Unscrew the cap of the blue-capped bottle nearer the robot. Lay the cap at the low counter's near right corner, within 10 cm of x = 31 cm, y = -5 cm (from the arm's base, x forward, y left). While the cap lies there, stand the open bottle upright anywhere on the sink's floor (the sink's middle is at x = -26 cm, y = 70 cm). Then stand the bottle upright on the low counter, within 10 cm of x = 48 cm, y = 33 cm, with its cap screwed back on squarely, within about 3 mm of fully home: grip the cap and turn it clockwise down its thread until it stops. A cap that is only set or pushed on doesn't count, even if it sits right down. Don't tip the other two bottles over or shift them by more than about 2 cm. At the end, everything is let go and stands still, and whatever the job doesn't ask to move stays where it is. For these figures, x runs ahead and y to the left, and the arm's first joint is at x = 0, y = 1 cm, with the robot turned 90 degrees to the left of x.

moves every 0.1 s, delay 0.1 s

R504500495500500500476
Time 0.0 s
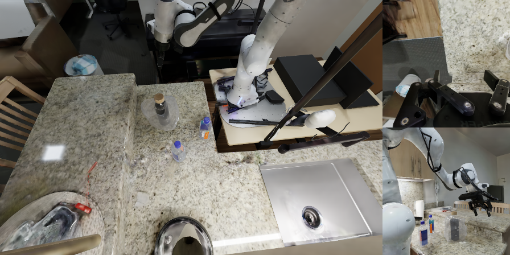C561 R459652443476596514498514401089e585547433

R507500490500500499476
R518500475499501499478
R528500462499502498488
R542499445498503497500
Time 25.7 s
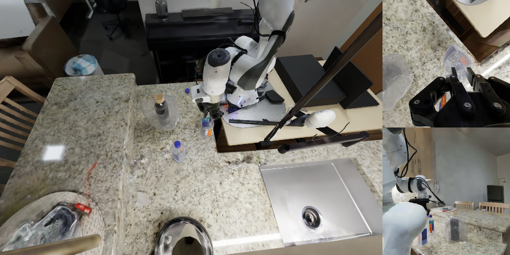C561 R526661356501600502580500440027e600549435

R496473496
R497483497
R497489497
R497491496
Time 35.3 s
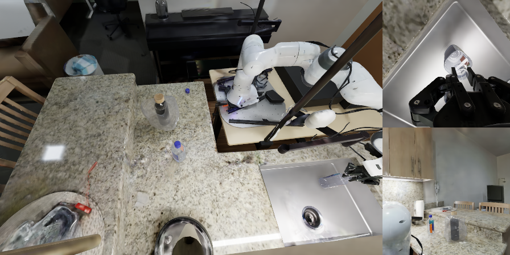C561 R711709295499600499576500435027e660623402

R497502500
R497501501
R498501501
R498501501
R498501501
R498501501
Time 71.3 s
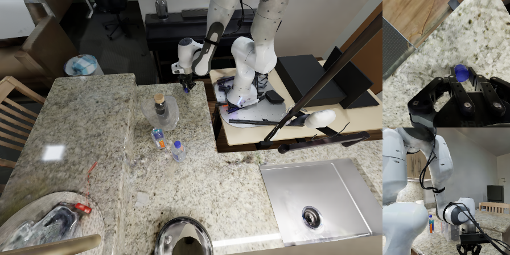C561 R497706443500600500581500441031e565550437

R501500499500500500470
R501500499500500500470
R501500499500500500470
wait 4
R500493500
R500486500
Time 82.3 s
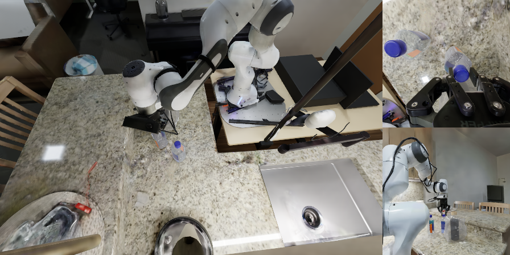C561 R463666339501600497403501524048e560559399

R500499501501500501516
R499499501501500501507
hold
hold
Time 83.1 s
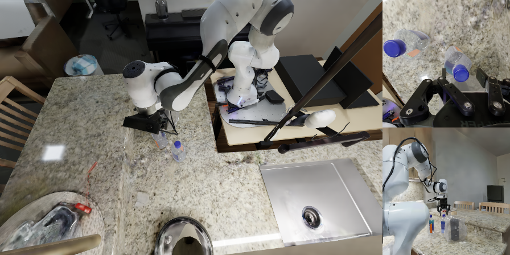C561 R463666340500600498403501524064e560559399

hold
R500494499501500500500
R500488500503500500500
R500472500
R500458500
R500453500
R500453501
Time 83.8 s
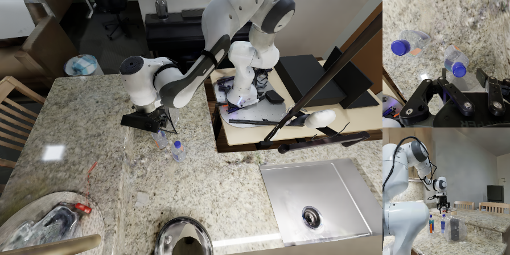C561 R462657339499600500403499523064e561558401

R501465502
R501476502
R501488502
R501496501
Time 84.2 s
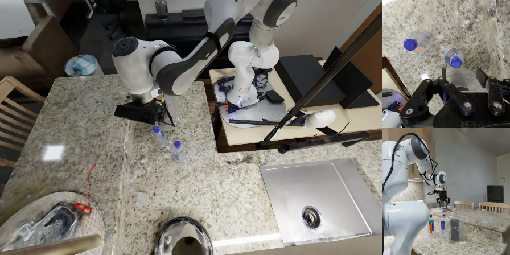C561 R463647339500600499403500524064e562556404

hold
hold
hold
hold
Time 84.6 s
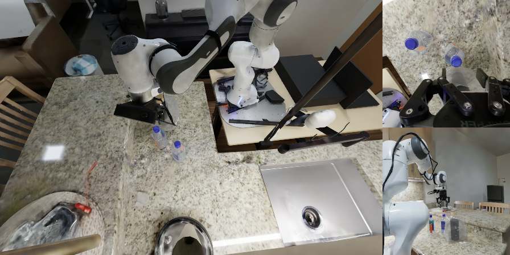C561 R463647340500600500403500524064e562556404

hold
R498501499
R497502499
R497502499
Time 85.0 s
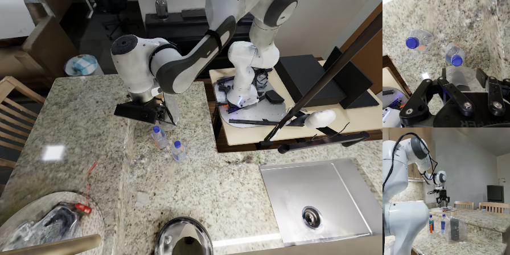C561 R463646340500600500403500524064e562556404

R498502499
R499501499
hold
hold
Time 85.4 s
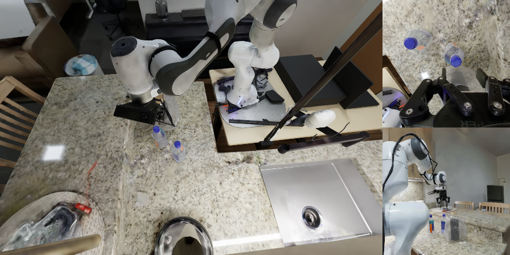C561 R463647339500600501403500524064e562556403

hold
hold
hold
hold
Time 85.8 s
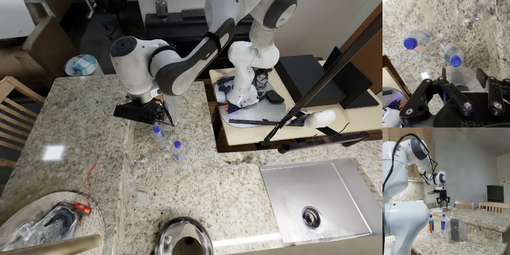C561 R462647339500600501403500524064e562556403

hold
hold
hold
hold
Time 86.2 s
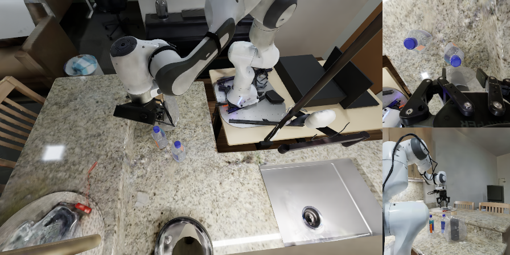C561 R462647339500600501403500524064e562556403

hold
hold
hold
hold
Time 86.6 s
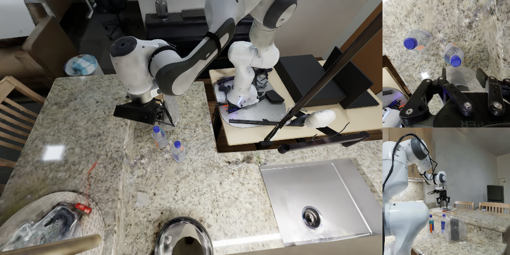C561 R463647339500600501403500524064e562556403

done
